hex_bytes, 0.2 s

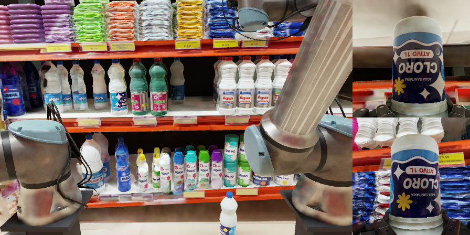R 265 -167 986, 23 19 96, -97 0 23, 72. L -610 717 1026, 7 25 97, -100 0 7, 72. Camera 861, -1 24 97, 100 3 0

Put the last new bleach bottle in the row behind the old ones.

8008008008008008009FD62B5EB7269D59BC8E2A44
